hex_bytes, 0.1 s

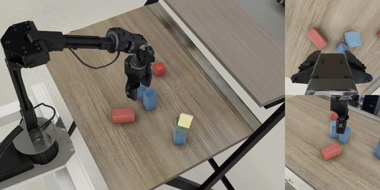R -3 772 672, 0 100 -1, 57 1 82, 50. Camera 870, 0 76 64, 100 -1 0

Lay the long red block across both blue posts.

82E7A780B81A813712000
